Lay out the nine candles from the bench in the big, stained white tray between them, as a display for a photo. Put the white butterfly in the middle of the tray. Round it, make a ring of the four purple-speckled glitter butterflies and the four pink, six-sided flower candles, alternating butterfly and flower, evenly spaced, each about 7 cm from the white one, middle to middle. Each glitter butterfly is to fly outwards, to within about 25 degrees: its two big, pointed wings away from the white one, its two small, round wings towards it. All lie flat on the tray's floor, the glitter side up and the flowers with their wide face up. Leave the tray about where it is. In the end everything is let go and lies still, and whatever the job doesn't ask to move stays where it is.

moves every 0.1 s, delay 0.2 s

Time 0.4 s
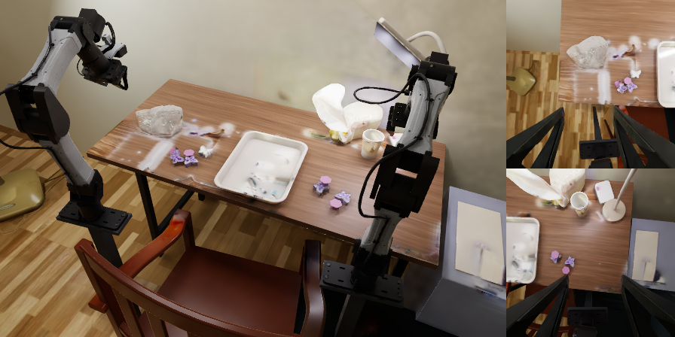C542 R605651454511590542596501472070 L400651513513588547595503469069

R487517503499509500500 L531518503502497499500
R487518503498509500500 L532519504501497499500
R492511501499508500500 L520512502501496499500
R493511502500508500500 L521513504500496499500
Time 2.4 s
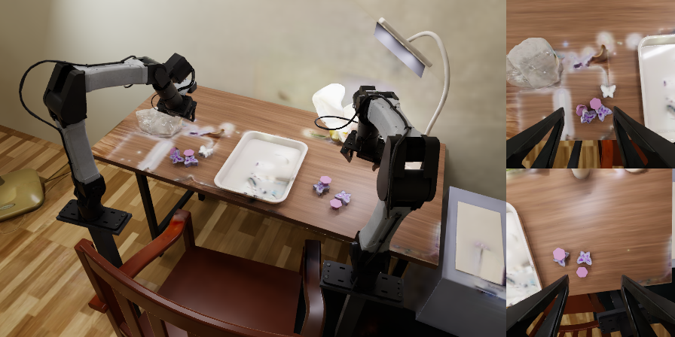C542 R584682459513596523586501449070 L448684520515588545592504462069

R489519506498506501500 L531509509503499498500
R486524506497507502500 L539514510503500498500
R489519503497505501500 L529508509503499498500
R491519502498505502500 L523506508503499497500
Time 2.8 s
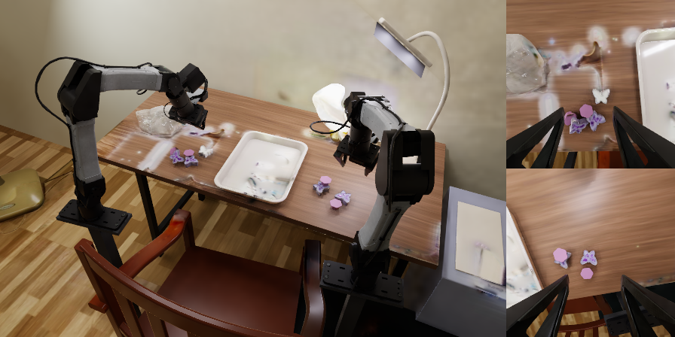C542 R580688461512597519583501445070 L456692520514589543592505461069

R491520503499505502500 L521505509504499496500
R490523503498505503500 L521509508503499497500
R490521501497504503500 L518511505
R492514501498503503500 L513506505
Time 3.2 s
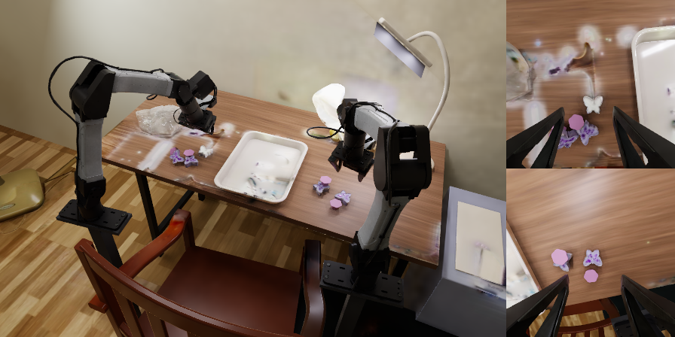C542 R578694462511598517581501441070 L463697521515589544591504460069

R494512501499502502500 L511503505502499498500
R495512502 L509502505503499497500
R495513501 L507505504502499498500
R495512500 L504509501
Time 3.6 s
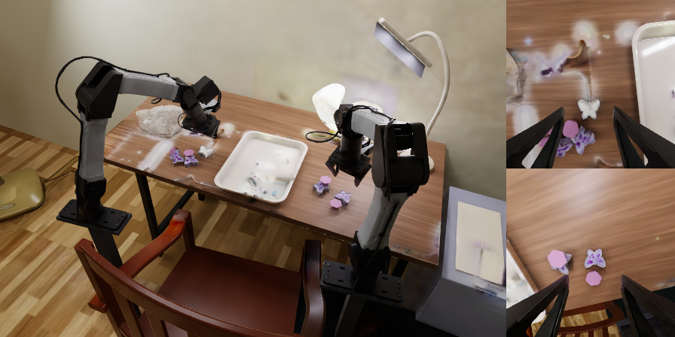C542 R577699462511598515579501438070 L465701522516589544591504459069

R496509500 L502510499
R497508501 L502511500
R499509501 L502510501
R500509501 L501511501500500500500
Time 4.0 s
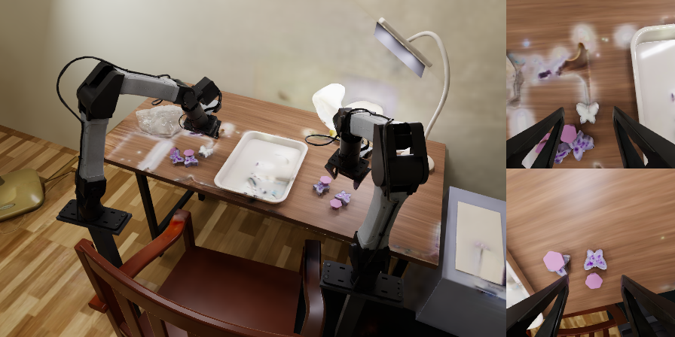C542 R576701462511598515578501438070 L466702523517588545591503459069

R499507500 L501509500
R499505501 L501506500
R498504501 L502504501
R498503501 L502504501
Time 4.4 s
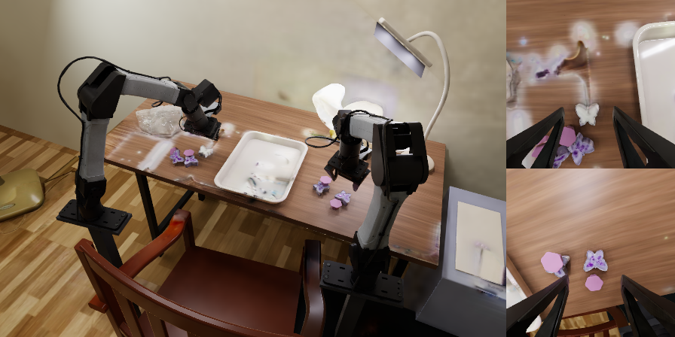C542 R576703462510598515578501438070 L466704523517588545591503459069

R498503501 L502504501
R499503501 L502504501
R499503501 L502504501
R498503501 L502504501
R498503501 L501503501
R498503501
R499503501
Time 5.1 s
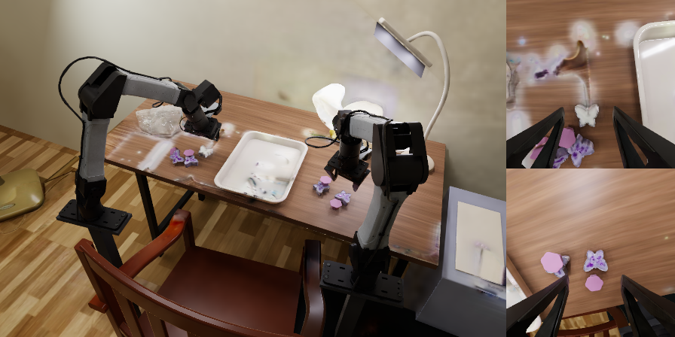C542 R576703462510598515578501438070 L466705523517588545591503459069

R499503501
R499503501
R499502501
R499502501
R499502501 L499509497
R499502501 L497518494
R499502501 L494525491
L494524490
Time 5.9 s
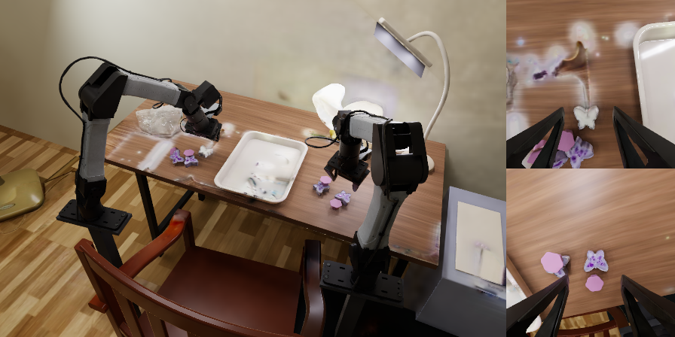C542 R576703462510598515578501438070 L466706523517587545591503459069

L496516492
L499514494
L501512497
L501513497
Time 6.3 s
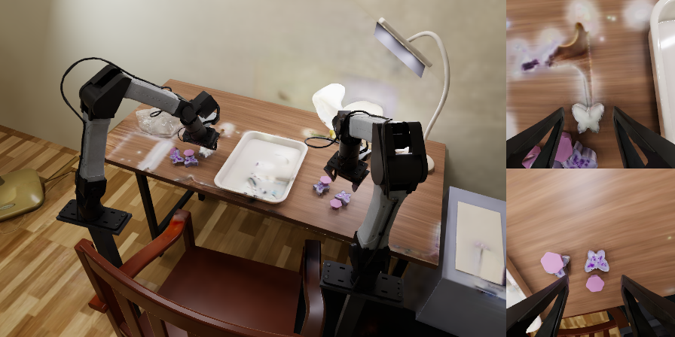C542 R576704462510598514579501438070 L464714521517588545591503459069

L500510497
L501507497
L502506498
L502508498
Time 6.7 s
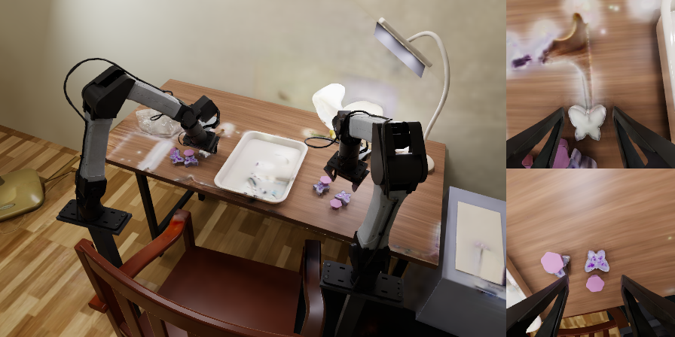C542 R576704462510599514579501438070 L464718521517588545591503459069

L501508497
L500504498
L500500499
hold
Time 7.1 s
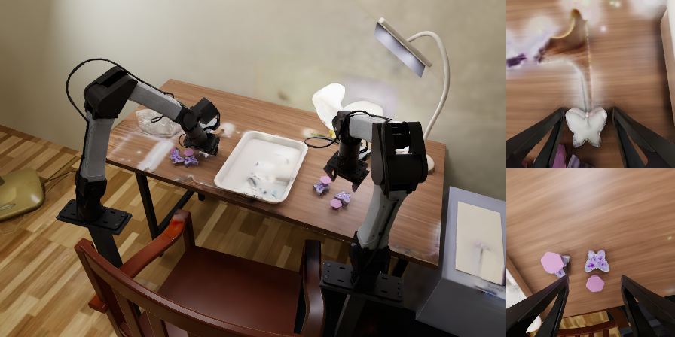C542 R576704462510599514579501438070 L464719521517588545591503459069

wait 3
L500500499499500500470
L500500499499500500470
L500500499499500500486
L500500499500500500493
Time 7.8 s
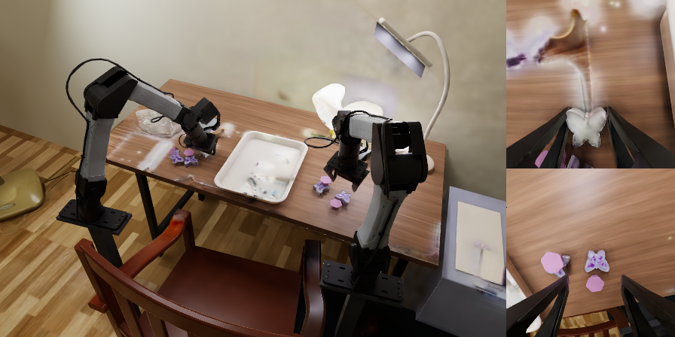C542 R576704462510599514579501438070 L464719521517588545591503459050

L500500499500500500493
L500500499499500500493
L505480503502500497490
L510461508504500494490
L513445506505500494504
L518430505506501492500
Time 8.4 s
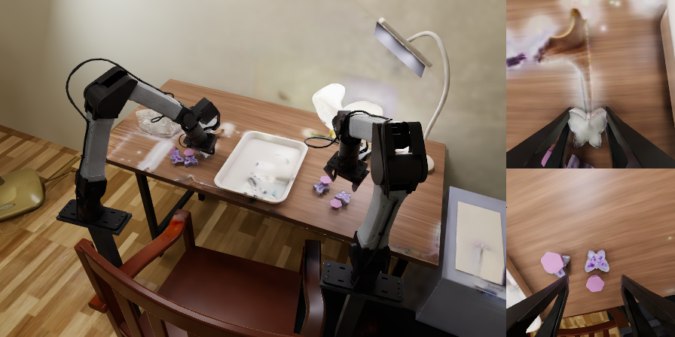C542 R576704462510599514579501438070 L464719521516588544591504459046

L533424501507502491490
L546428498508502491490
L551450493506502493504
L548473491504501495500
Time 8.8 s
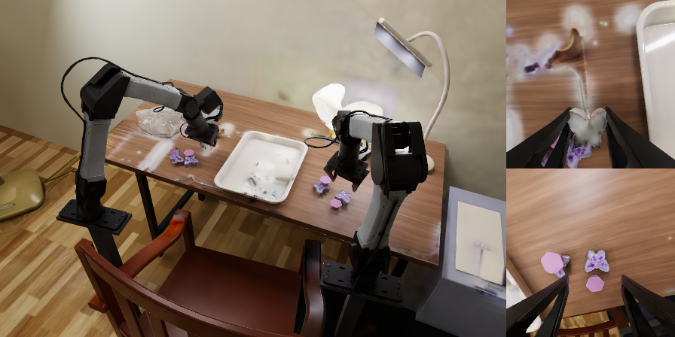C542 R576704462510599514579501438070 L468707520517589543590504457046

L539495491501500499490
L536504490500500501490
L540499491501501500504
L541493493502501498500
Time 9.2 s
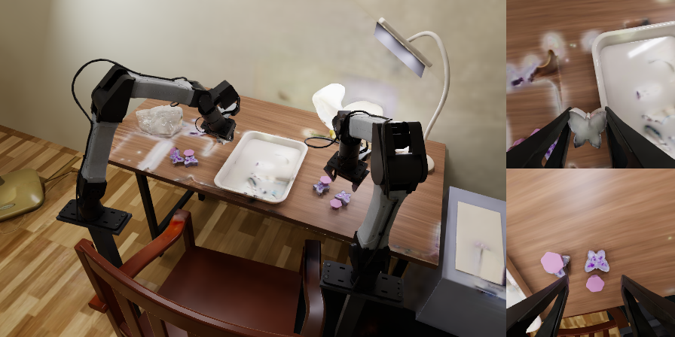C542 R576704462510599514579501438070 L483701515521588543588503453046

L542492492502501498490
L542494492502501498490
L542494492502501498504
L542493492502501498500
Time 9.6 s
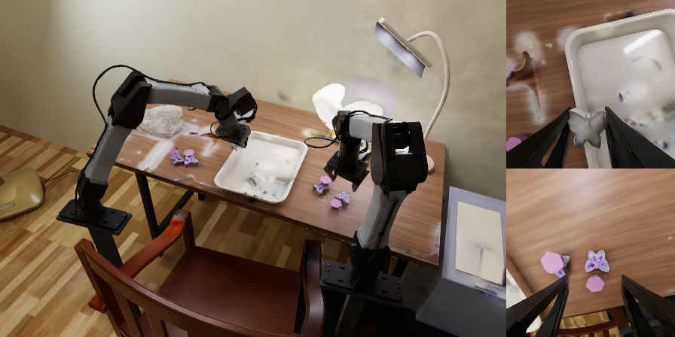C542 R576704462510599514579501438070 L496704511520589541586504449046

L542491493503501497490
L540490494503501496490
L529490496503500496504
L524493497502500497500
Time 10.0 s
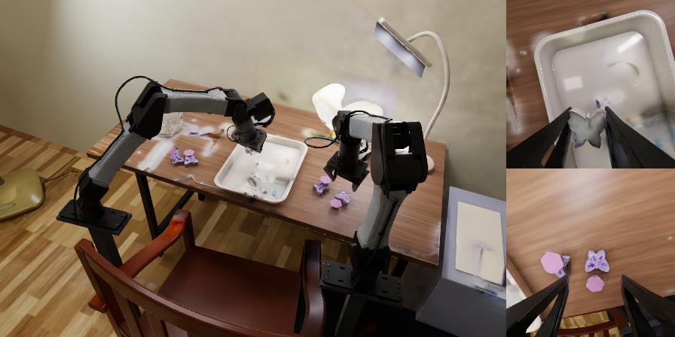C542 R576704462510599514579501438070 L509705507520589540584505446046

L520494499502500497490
L520496499503501497490
L516496498502501498504
L511497499502501498500
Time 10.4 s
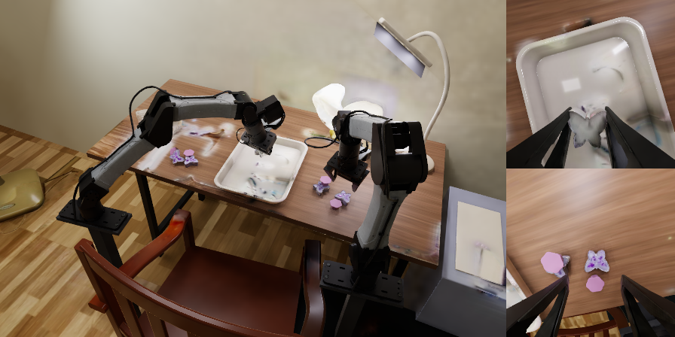C542 R576704462510599514579501438070 L517706506522589540583504444046

L508498501502500497490
L505499502502500497490
L503501501502500499504
L499502502
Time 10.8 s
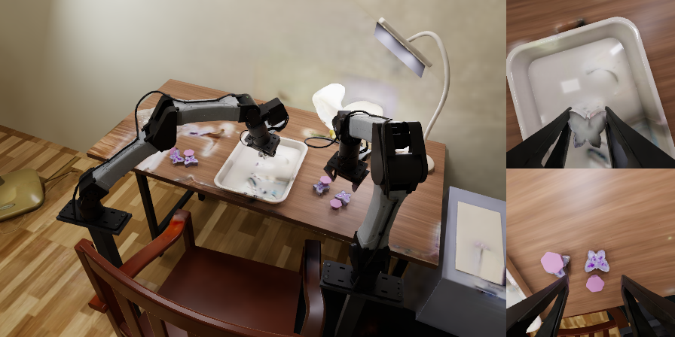C542 R576704462510599514579501438070 L519707505523589540582504443046

L500500503501500499490
L500501503
L500497504501500498504
L501495504
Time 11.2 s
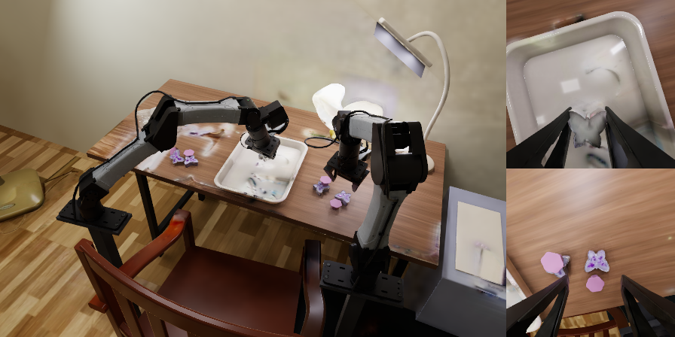C542 R576704462510599514579501438070 L519710505523589540582504443046

L500493503
L501489503501500498490
L501489503
L502489503501500498504
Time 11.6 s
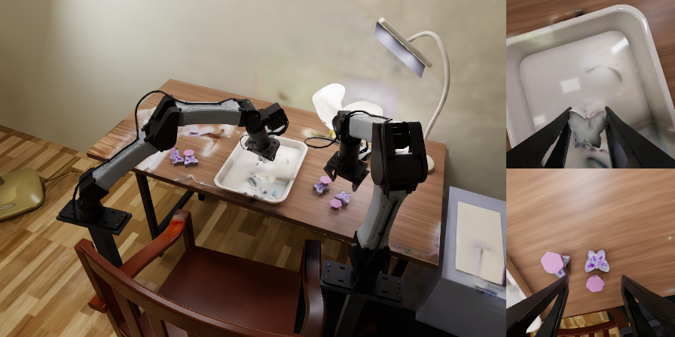C542 R576704462510599514579501438070 L519712505522589540582505443046

L502489503
L502489503501500497490
L502488503501500497490
L502489503501500497504
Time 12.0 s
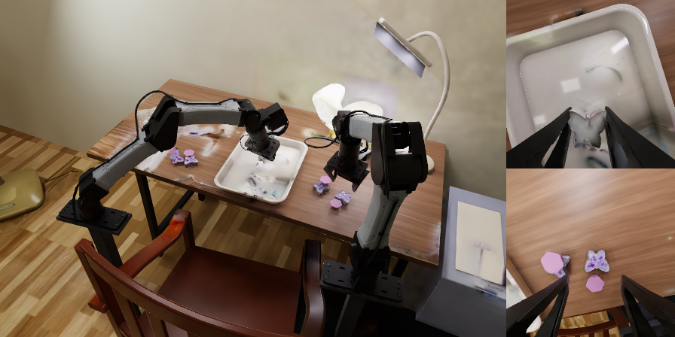C542 R576704462510599514579501438070 L519712505522589540582505443046

L502489503
L502489503501500497490
L502489503
R501509498 L504495501501500497504
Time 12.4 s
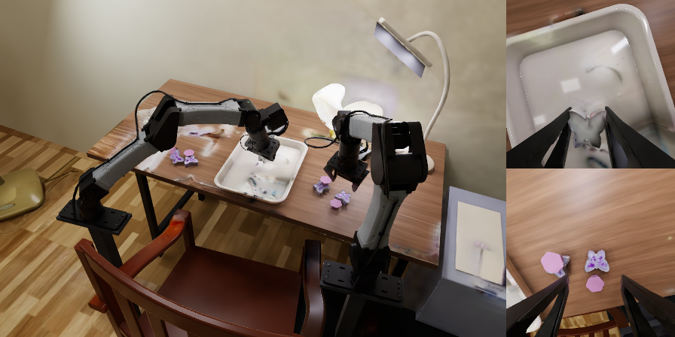C542 R576704462510599514579501438070 L519712505522589540582505443046

R502518496500501500500 L506502498
R503524493 L507507497
R503524492498502499500 L507510496501500499490
R503516494 L506510495
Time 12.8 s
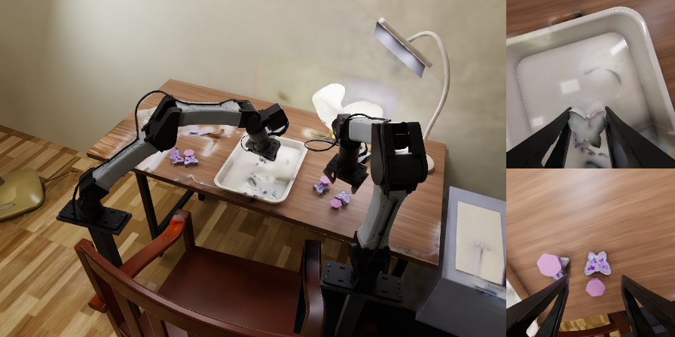C542 R576708462509598515579502438070 L520712505524588541582504443046

R503513496 L503515495500500501504
R503512500 L501517497
R503513499 L500517498
R503509498 L499514499500499501490
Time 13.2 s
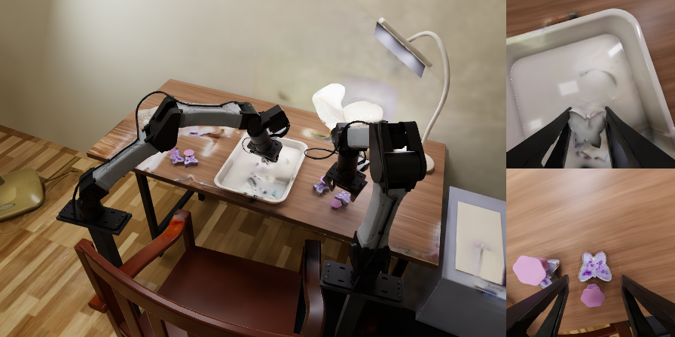C542 R576714460510599514579501438070 L522713505526588541582503443046

R503506499 L499512499
R503506501 L499512499500499501504
R503508500 L500510499
R503508499 L500509499
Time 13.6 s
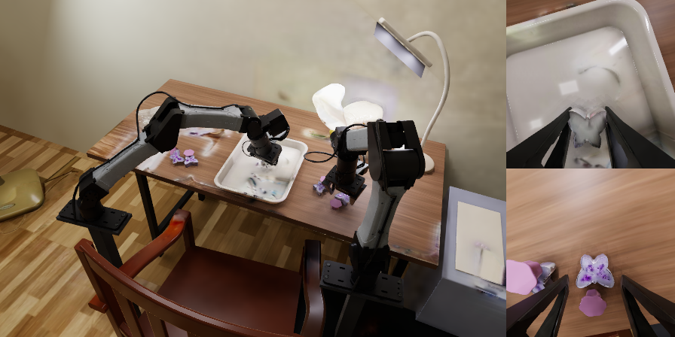C542 R576717460510599514579501438070 L522716504525588541582503443046

R502503500 L499508501500499501490
R501499501500500500500 L498507503
R501497501 L499506503500499501504
R501497501 L499506503
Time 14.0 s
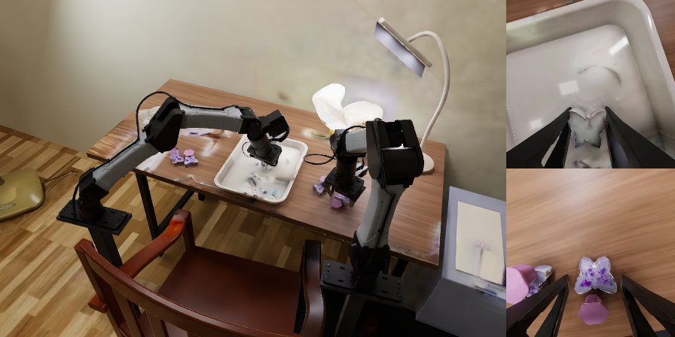C542 R576719460510599514579501438070 L522717504525588541582503443046

R501497501 L499506503500499501490
R501497501 L499505502
R501497501 L500504502500499500504
R501497501 L500504502
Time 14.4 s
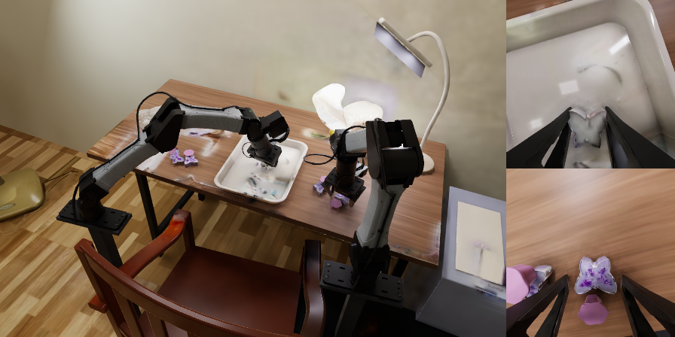C542 R576719460510599514579501438070 L522718504525588541582503443046

R501497502 L499504503500499500490
R500497502 L499504502
R500497502 L500504502500499500504
R500497503 L499504502
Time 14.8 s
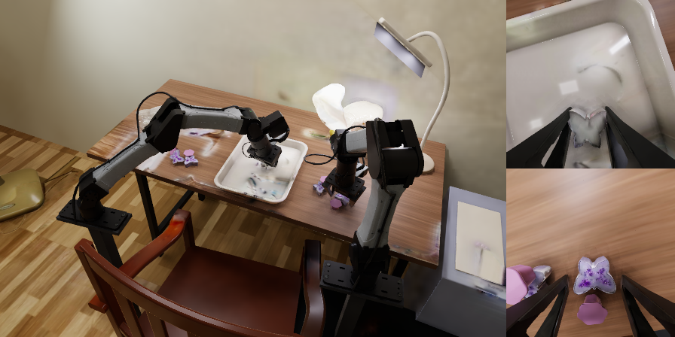C542 R576719460510599513578501438070 L522718504525588541582503443046

R500497503 L500503502
R500497503 L500503502500499500490
R500497503 L500503502
R500497503 L500503502500499500504
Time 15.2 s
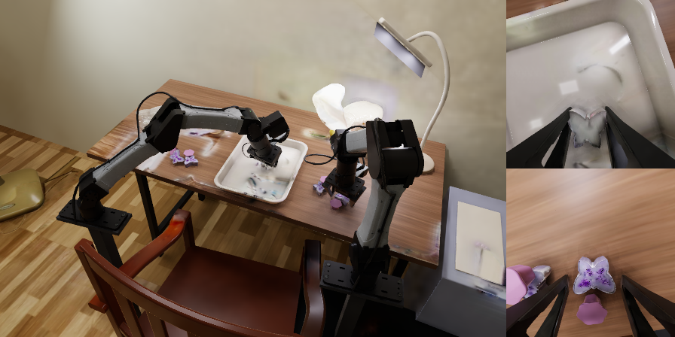C542 R576719460510599513578500438070 L522718504525588541582503443046

R500497503 L500503502
R499497503501500500469 L500503502500499500515
R499497503501500500469 L500503502500499500514
R500497503501500500485 L500503502500499500509
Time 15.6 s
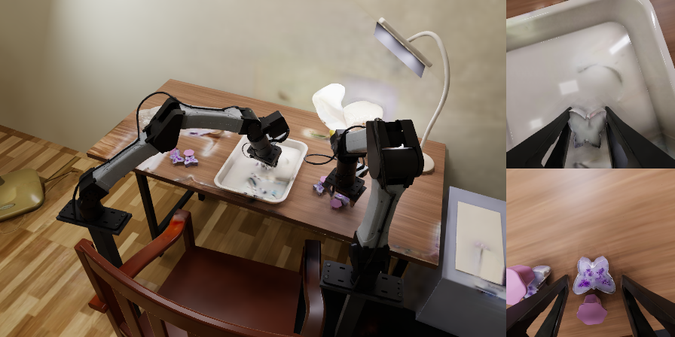C542 R576719460510599513578500438062 L522718504525588541582503443049

R499497503501500500492 L500503501
R499497504502500500492 L500503501
R499497504502500500492
R499481510505500500490 L505479503502500497500
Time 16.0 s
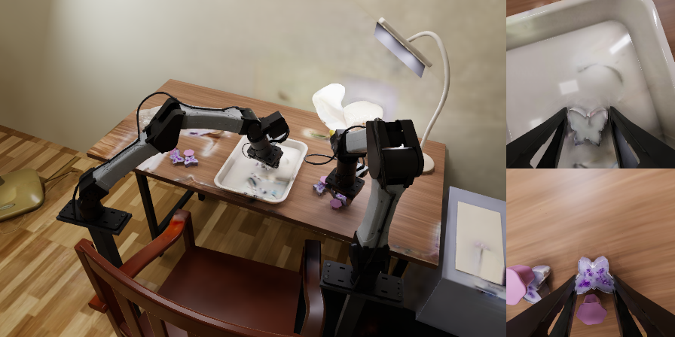C542 R577719460510599513578500438047 L521718504525588540582503443060

R498466517509500500490 L510456504503500493500
R496450519510499500490 L509439504503500493500
R494444516509497500490 L507430504503499493500
R485449514506492500490 L494431505502493494500
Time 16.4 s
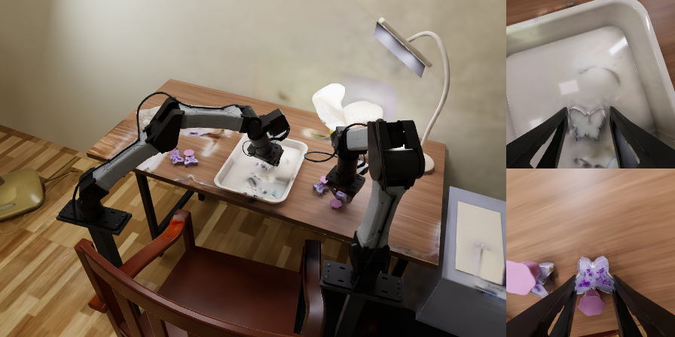C542 R576714461510599514578501438047 L522714505525588541582503443060

R476457514505488500490 L483439507501487494500
R469474514503487500490 L469465506498483499516
R469489511501487500490 L462477507497482501516
R472499508499489500490 L458479507496482501507
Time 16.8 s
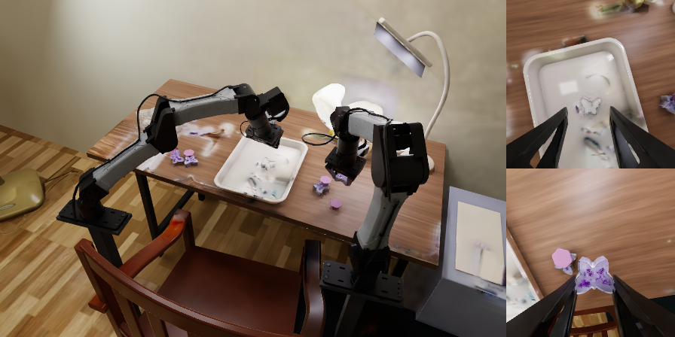C542 R573699464508598518582504443047 L519697504524588542585501448064

R472505506498489500490 L454476506497482500500
R471506506498489500490 L453476503497482499500
R471504507498490500490 L456478502498483498500
R470504508498490500490 L458480501498483497500
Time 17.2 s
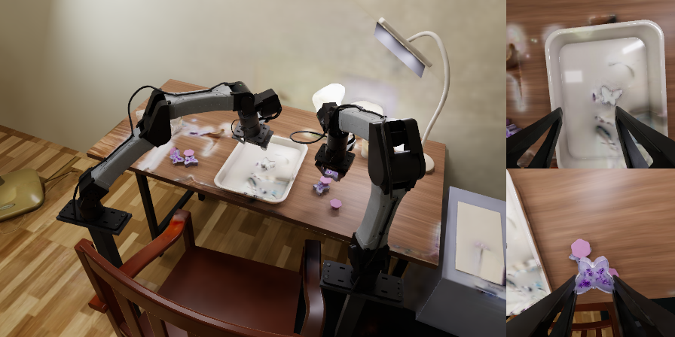C542 R565699465507598518588503453047 L506699505510592538592506462075

R470504508498489500490 L457482501497482497500
R471503508499489500490 L459482500497483497500
R469502509499489501490 L459481500496482495500
R467500510500489501490 L458480498495482494500
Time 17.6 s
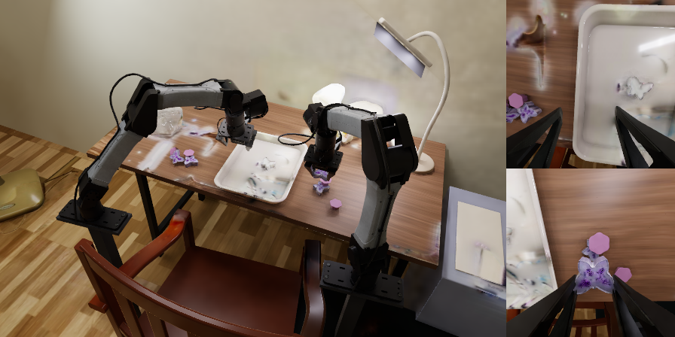C542 R557700467506599516593501462047 L491700504500594535597509478075

R469500509500490501490 L463480497496484493500
R469500508500489501490 L464480497497484493500
R469500509500489501490 L462482497496483494500
R470501509500489501490 L463483497496484494500
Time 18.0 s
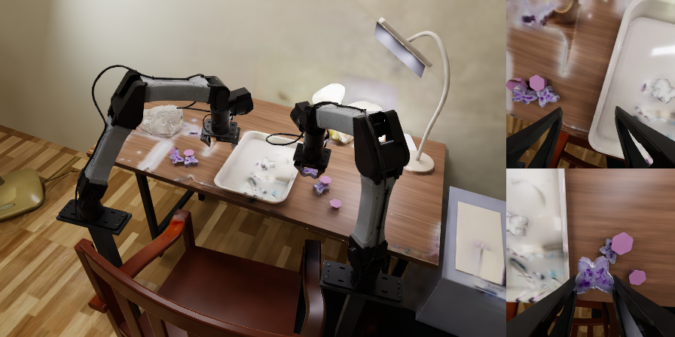C542 R548701469504599516596501472047 L477700503494595529599508494075

R469501508499489501490 L461484498497483494500
R467501508499488501490 L458485496496483495500
R469501508500489501490 L463485497497485495500
R465501509500488501490 L468490497497483494500
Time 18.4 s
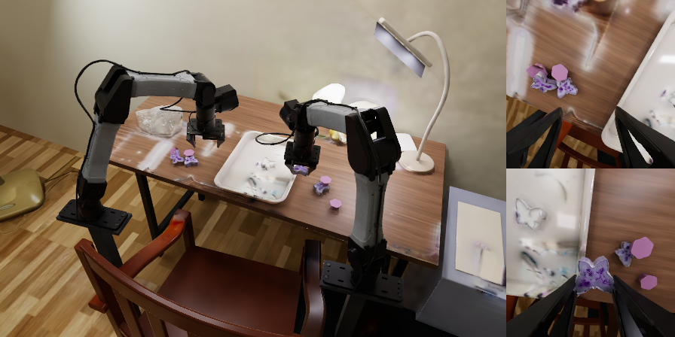C542 R541700471502599516598501481047 L464699502490597523599508510075

R462501510500486500490 L471496496496482495500
R458502511500485501490 L481500496497486495500
R460503509500485501490 L491500498499491495500
R469503507499489501490 L497497498500495495500
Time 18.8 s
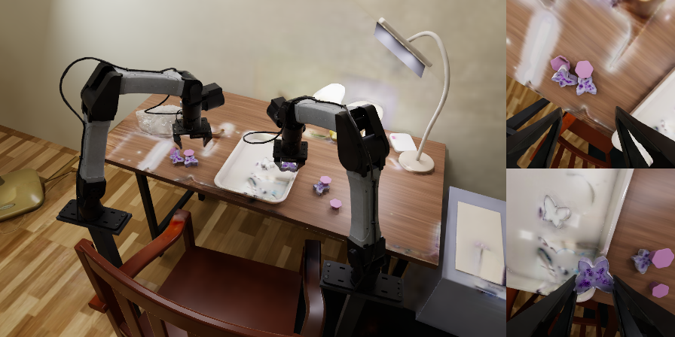C542 R533700474500599517600501491047 L454699501488598518597508524075

R475507505499489500490 L498495498501497495500
R478510504500489500490 L498494499501498496500
R481511502500490500490 L498493499501498496500
R484511502500492501490 L498494500501498496500
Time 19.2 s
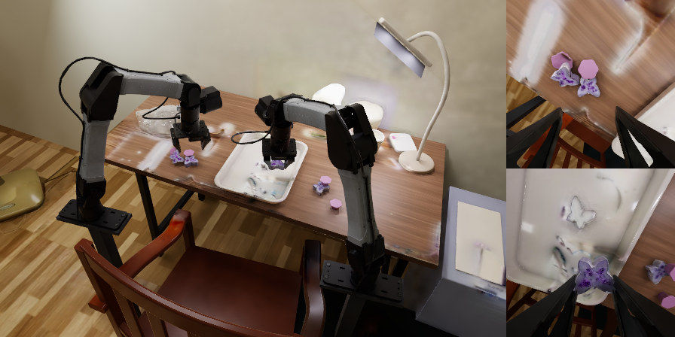C542 R524701477498599516600501504047 L452703501488598515595507531075

R487511502501495501490 L498496499501499496500
R489512501500496501490 L497496499501499497500
R491512498499497501490 L497494499501499497500
R494514497498498500490 L498493500502499497500
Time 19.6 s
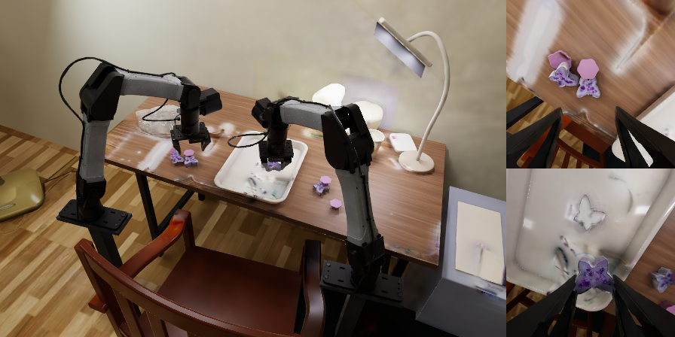C542 R521703478497598517600501510047 L452705500488598515595507531075

R497516498499499499490 L499494500502500498500
R500518497498500498490 L498495500502501498500
R501518495497500498490 L498494500502501498500
R501516495497500498490 L498493499
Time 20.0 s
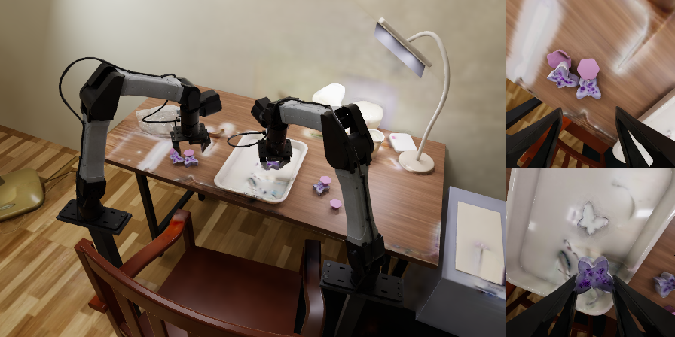C542 R520703480496598519599503510047 L452706500488598515595506531075

R500515495497500498490 L498492500
R499514495498500498490 L498491500
R499514495 L498492500
R500514495 L498492500
R500514495497500498490 L498491500
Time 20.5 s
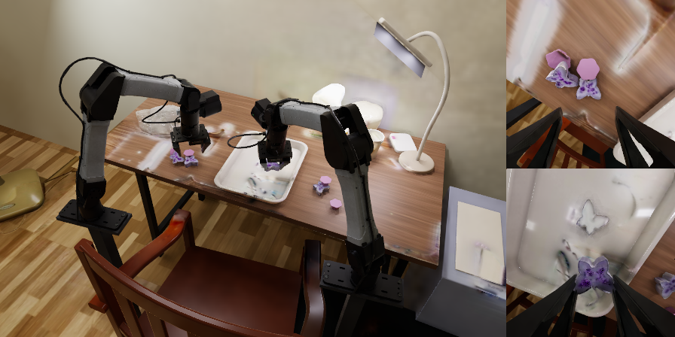C542 R520704479496598519599502510047 L452706500488598515595506531075

R500513495498500498490 L498491500
R500513495 L499491500
R500513495498500498490 L499491500
R500513496 L498491500
R500512496 L498491500
R500512496 L498491500
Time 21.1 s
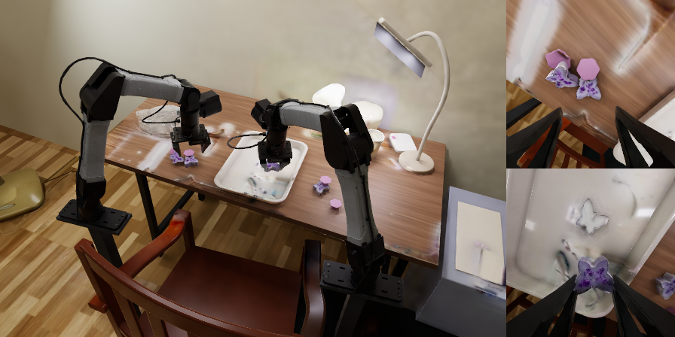C542 R520705479496598518599502510047 L452706500488598515595506531075

R500512496 L499491500
R500512496 L499491500
R500512496 L499491500
R500511496 L499491500
R500508496 L499491500
R499504498 L499491500
R498501499 L499491500
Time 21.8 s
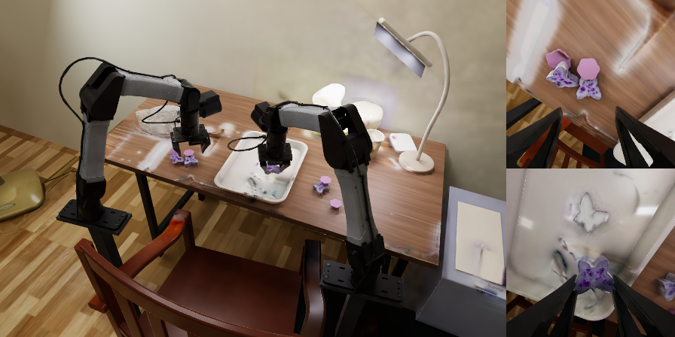C542 R521707479497599517599501510047 L452706500488598515595506531075

L499492500
L499496500
hold
hold
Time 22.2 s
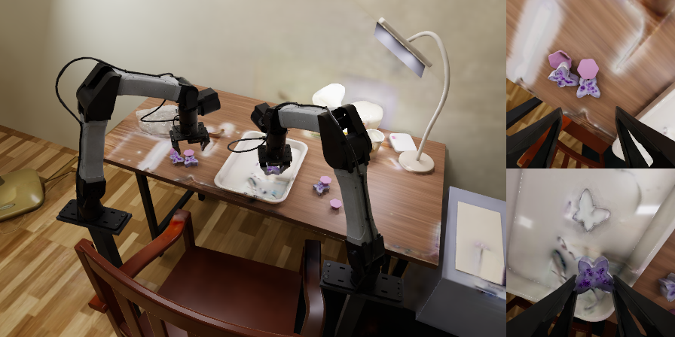C542 R521708478497599516599501510047 L452704500490598517595504531075

hold
hold
hold
hold
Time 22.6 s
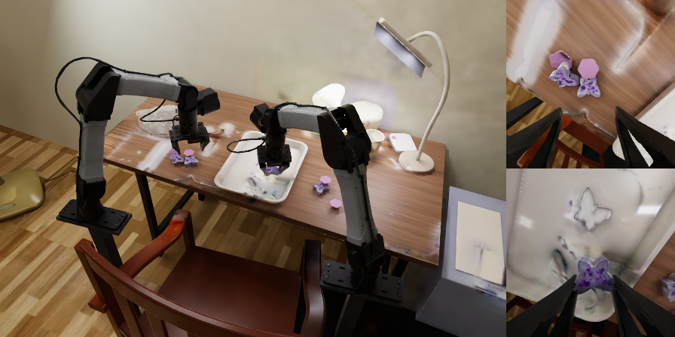C542 R520708478497599517599501510047 L452704500490598517595504531075

R500506501 L499510500
R500512502 L499520499
R501518500 L497527497
R501519499 L496527497
R501512499 L496520497
R501509500 L497519498
